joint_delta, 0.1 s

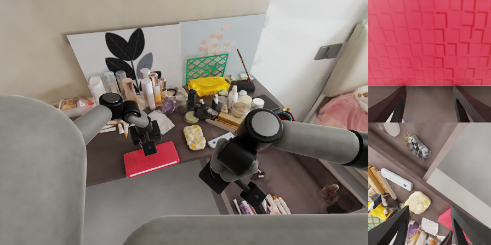R joints -36 45 -68 -140 -72 -60 -99, 327 -39 144, 47 -11 -87, -61 67 -42, 48. L joints -25 38 -28 -88 -57 -52 -75, 503 200 30, 2 -1 -100, -32 95 -1, 54. Torso joints 640. Base. Camera 67 60 606, 69 0 -72, -1 -100 -1

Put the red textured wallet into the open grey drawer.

R465435425537426478502502 L508515492479515515489502
